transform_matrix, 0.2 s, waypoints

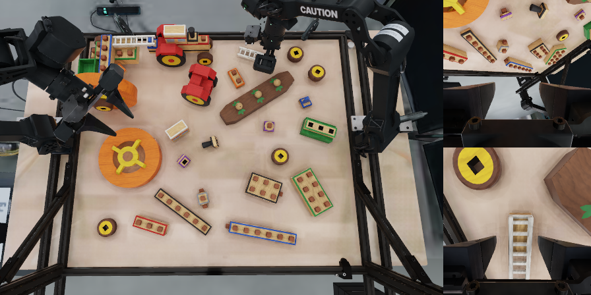R 287 -171 29, 0 0 -100, -96 29 0, 56. L -5 201 253, -41 -63 -66, 60 -73 33, 54. Camera -172 -22 805, 20 0 -98, -1 -100 0
right matrix: -0.289 -0.957 -0.002 0.287 -0.957 0.289 0.003 -0.171 -0.002 0.003 -1.000 0.029; gripper: 0.056
left matrix: 0.693 0.595 -0.407 -0.005 0.259 -0.732 -0.630 0.201 -0.673 0.332 -0.661 0.253; gripper: 0.054

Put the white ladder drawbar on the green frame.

right matrix: -0.288 -0.958 -0.004 0.287 -0.958 0.288 0.002 -0.171 0.000 0.005 -1.000 0.024
left gripper: 0.056
